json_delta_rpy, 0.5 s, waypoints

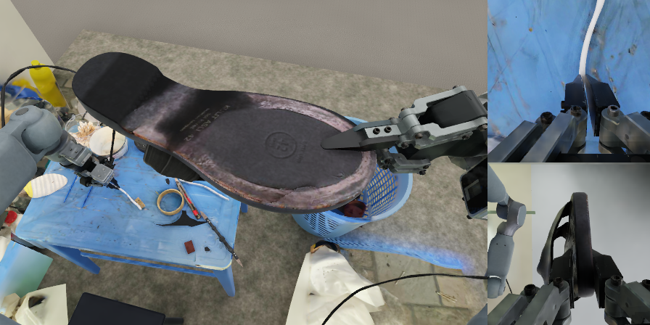R 254 -15 651, -34 94 7, -3 -9 100, 15. L 446 472 39, 3 -27 -96, -94 31 -11, 4. Camera 105 36 866, 50 8 -86, 15 -99 0

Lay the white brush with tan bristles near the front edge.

{"right": {"position": {"x": 41.6, "y": 103.4, "z": -163.4}, "rotation": {"roll": -0.9, "pitch": -1.4, "yaw": -12.3}, "grip": 0.00}, "left": {"position": {"x": -104.4, "y": 95.0, "z": 14.4}, "rotation": {"roll": -2.9, "pitch": -8.8, "yaw": 17.6}, "grip": 0.00}}
